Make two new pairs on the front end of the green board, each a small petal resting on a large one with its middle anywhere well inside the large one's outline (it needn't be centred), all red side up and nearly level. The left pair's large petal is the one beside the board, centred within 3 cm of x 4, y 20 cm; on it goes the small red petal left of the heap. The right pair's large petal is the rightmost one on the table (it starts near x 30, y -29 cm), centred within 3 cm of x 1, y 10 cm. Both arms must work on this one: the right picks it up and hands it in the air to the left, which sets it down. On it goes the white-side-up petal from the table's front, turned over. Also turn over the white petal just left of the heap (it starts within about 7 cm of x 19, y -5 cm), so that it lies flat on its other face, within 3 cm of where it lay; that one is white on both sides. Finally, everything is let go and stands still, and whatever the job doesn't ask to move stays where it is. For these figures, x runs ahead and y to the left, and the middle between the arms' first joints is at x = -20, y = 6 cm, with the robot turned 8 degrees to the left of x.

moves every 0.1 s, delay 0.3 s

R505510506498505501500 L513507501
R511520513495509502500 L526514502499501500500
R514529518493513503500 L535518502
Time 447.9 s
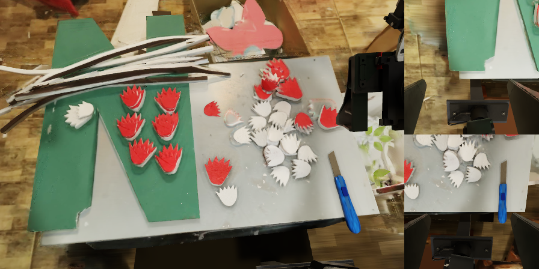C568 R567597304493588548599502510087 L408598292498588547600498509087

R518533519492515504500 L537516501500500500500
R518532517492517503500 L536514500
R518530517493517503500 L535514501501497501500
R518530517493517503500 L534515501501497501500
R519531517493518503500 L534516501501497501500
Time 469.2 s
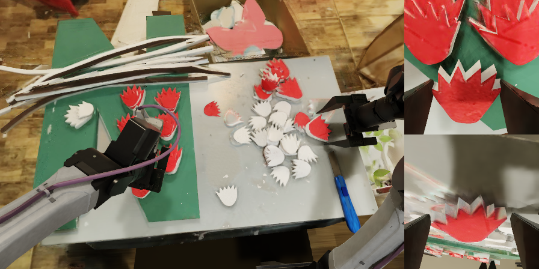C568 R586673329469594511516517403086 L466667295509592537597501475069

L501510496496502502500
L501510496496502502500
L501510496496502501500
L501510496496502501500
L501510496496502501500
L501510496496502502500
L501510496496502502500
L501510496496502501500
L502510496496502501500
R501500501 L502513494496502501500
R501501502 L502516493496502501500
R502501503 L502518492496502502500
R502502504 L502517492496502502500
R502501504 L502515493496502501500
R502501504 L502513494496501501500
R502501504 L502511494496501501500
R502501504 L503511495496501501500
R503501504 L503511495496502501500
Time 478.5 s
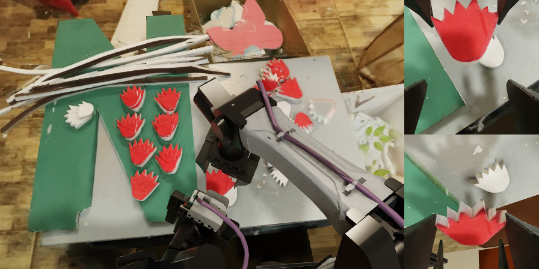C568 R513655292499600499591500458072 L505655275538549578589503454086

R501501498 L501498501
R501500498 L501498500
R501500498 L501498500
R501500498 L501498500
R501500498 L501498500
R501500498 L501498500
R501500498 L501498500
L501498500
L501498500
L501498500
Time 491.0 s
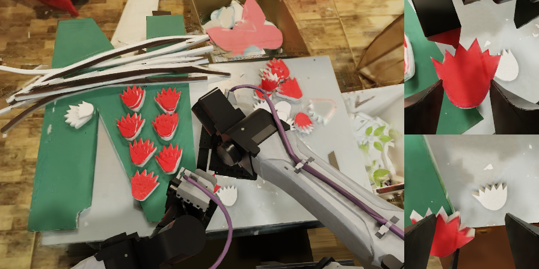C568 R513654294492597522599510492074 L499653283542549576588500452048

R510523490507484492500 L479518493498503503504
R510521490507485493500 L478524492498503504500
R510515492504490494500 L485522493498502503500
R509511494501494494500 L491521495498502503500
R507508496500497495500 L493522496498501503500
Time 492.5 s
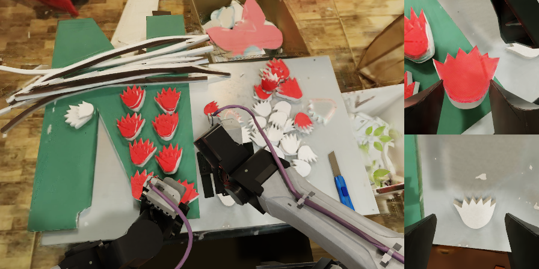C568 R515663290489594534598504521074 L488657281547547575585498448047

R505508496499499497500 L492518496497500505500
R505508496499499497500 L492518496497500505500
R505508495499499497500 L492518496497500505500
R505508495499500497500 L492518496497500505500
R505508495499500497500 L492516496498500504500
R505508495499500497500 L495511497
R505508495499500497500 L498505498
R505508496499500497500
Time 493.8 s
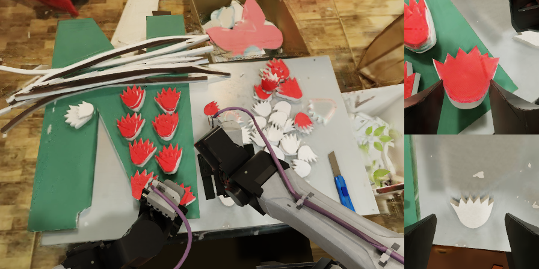C568 R516664289491594533598502522074 L486662280545551574586500448047

R502503499
R502503499
R502503499
R502503499
R501502499
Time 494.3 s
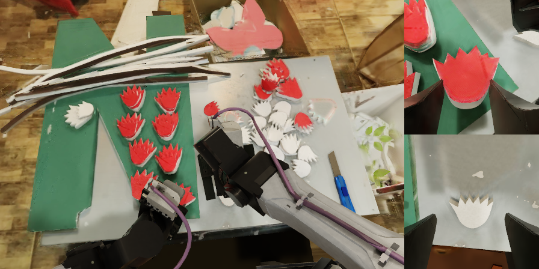C568 R516664289491594533598502522074 L486662280545551574586500448047

hold
hold
hold
hold
R500508500 L499506501
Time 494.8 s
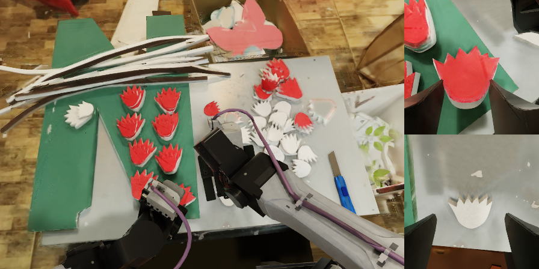C568 R517665289492594533598501522074 L486662280545550574586500448047

R500514500 L499510500
R501517499 L498514499
R502518497 L499512499
R502516497498500498500 L500509500
R502515497498500498500 L499508500
R502514498 L498510499
R502514498 L497511498
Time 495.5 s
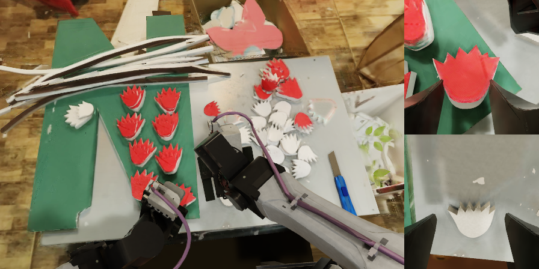C568 R516669289490593535597502522074 L486665280545549574586500449047

R502514498 L497512498
R502511498 L497509498
R502508497 L497507498
R502506498 L498505498
R501505498 L498505497
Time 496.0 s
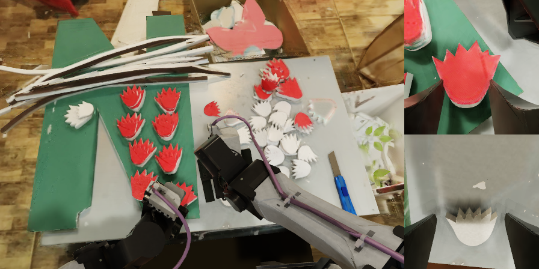C568 R516672289490593535597502522074 L487667281545549575586499449046

R501505498 L498505497
R501505499 L497505498
R502505499 L497505498
R501505499 L497505498
R501505499 L497505498
R502505499 L497505498
R501505499 L498505498
R501505499 L498505498
R501505499 L498505498
R501505499 L498505498
R501505499 L497505498
R501503499 L497505498
L498504498
L498504498
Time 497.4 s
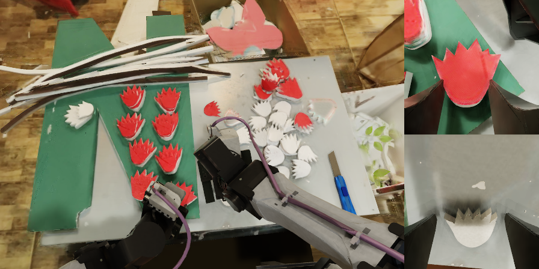C568 R517674289491594534597501523074 L486668281545549575586499449046

L498504499
L498504499
L498504498
L498504498
L498504498
L498504498
L498504498
L499502499498501502500
L500500500498501503500
R500500500500500500494 L502498500498502502517
R500500500500499500494 L507493502500502499517
R500500500500499500487 L509490503500502498511
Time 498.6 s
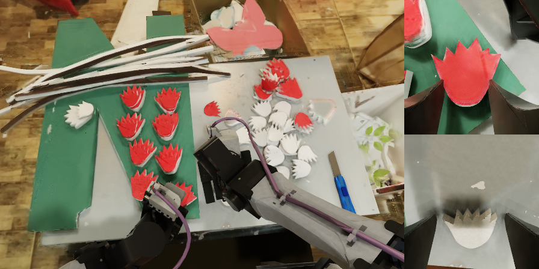C568 R517674289492594534597500523074 L486669280544551574586500449046

R500500500500500500487 L509490503
R500500500500500500487 L509490503501502497500
R500500500500500500487 L509490503501502497500
R500500500500500500487 L509490503501502497500
R500500500500500500487 L509490503501502497500
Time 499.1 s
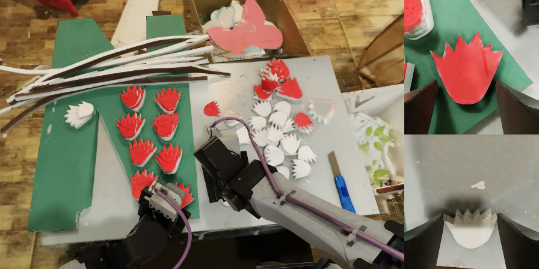C568 R517674289492594534597500523056 L484670279542553573586502449062

R500500500500500500494 L509490503501502497500
R500500500500500500494 L509490503501502497500
R498485503502499504494 L509475501498501495500
R496470505504498507504 L510460500496501494500
R493460509508497513500 L511449503494500488500
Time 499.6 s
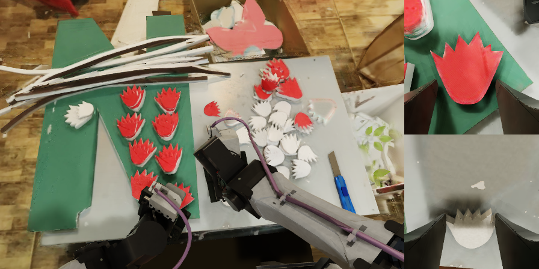C568 R517674289492594534597500523052 L484670279542553573586502449062

R489454516512496518500 L514448506492499484500
R489458518513495521500 L511460508487498483500
R491465516512494522500 L510469509483498482500
R493471511511493521500 L510473510481499480500
R494474508510492521500 L512473509480500479500
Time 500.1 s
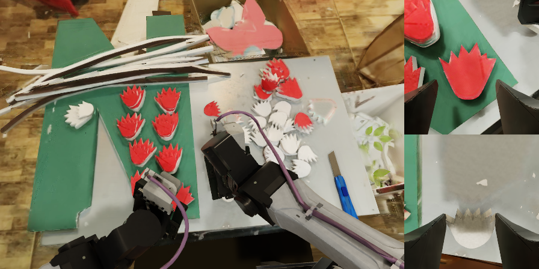C568 R514662293477587543596512526052 L484658281544558568586492450062

R492473507511491521500 L513473508479501478500
R492473507511491521500 L513473507479501478500
R492473506511491521500 L512477506478501479500
R492473506511491521500 L511479505477501480500
R491473505511490522500 L511478506477501480525
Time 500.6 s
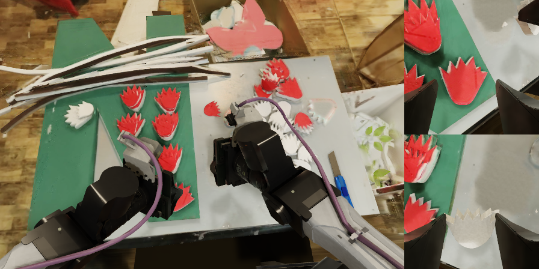C568 R512652300455570555589531534052 L483651287552563558585466461062

R491473504510490522500 L511477507477501480525
R492474503509490521500 L511477507478501480514
R491474502509490522500 L510477507478501480500
R491475503509490522500 L509477506478501480500
R492481502506490521500 L508476507477501480500
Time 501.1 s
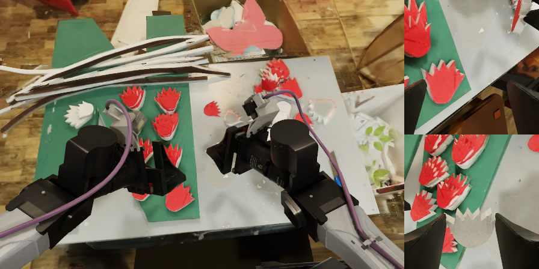C568 R509640307433539563573548549052 L484645292565563542575436480087

R493483501505490521500 L508475507477500480500
R493483502505490521500 L507475507477500480500
R493484502504490520500 L507476506477500480500
R494486503503490520500 L506476507477500480500
R497495499498492513500 L506476507477500481500
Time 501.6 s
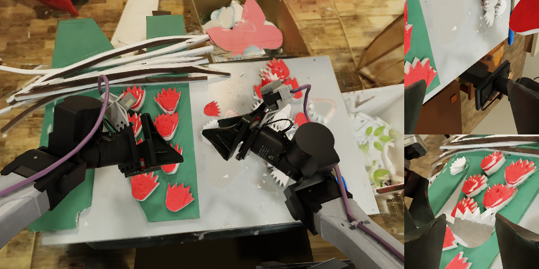C568 R506628313421506561554553565052 L484640297576557530560420500087

R499504496493495507500 L505475508477500481500
R501501495495497503500 L505474509477500480500
R502499496498498502500 L504474510477500480500
R502500497 L504475509476500481500
R502500497 L503475509475500481500
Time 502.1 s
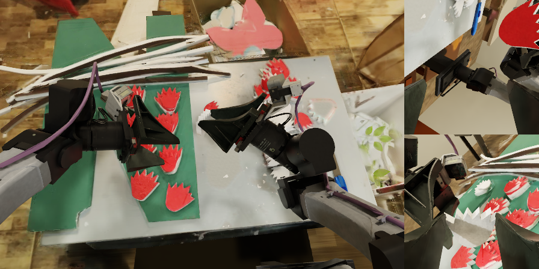C568 R504623315418487555539559571052 L485634301587546519541412525087

R502500497 L506477509476500482500
R502500497 L508479509476500483500
R502500497 L511487505479501488500
R503500497 L512496501481501493500
R503500497 L512502499486501496500
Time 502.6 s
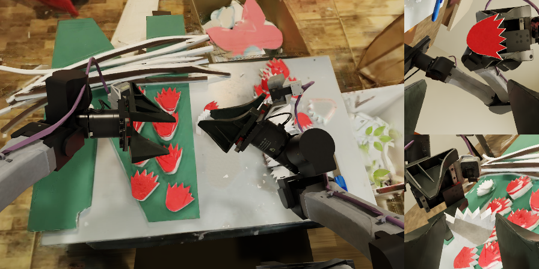C568 R504623315418487555538560571052 L486627307595528514519413545087

R503500498 L512503498490502497500
R502500498 L513504496492502498500
R502500498 L512506497492502499500
R502500498 L512506497494502499500
R502500498 L512507499495502499500
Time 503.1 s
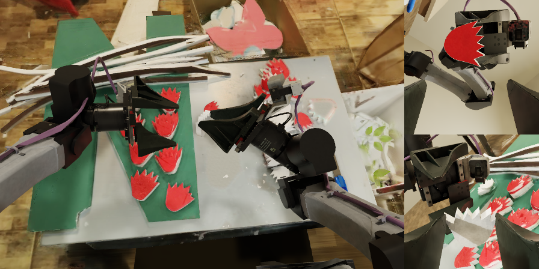C568 R504623315417487554537560571052 L489624311597521513510417556087

R502500498 L509506499496501500500
R502500499 L507505499496501500500
R502499499 L505503499
L505503498
L505502499
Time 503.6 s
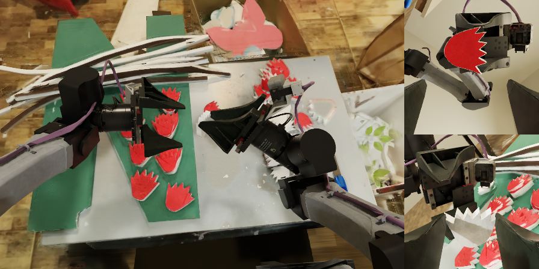C568 R504623315417487554537560571052 L492625311597520511510420559087

L505503498
L505503498
L505503498
L505503498
L505503498
L505503498
L503503499
L502502500
hold
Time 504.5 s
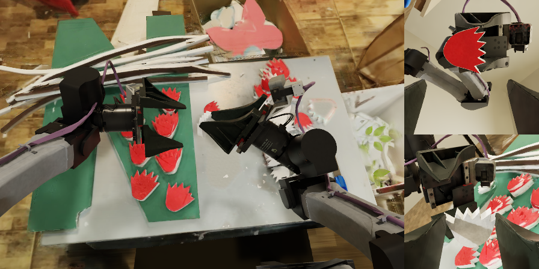C568 R504624315417487554537560571052 L492626310597520511510420559087

hold
hold
hold
hold
L508502502499500500500
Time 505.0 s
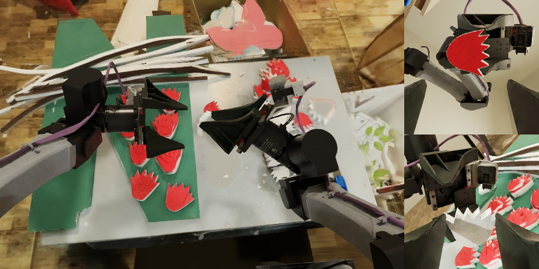C568 R504623315417487554537560571052 L493626310597520510510421560087

L514503503499500499500
L517504504498499499500
L515502505497499499500
L511501505497498499500
L509499506
L509499505
R500500501 L509499505498499499500
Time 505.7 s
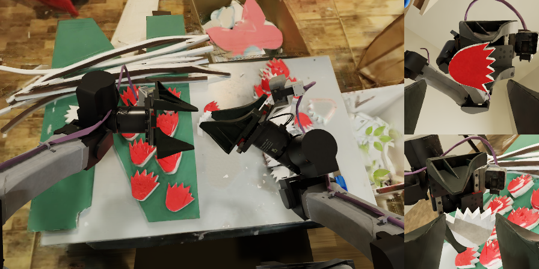C568 R504623315417487554537560571052 L499629311598519509509421561087

L509498506
L507497506
L505496505
L503495504
L501495504
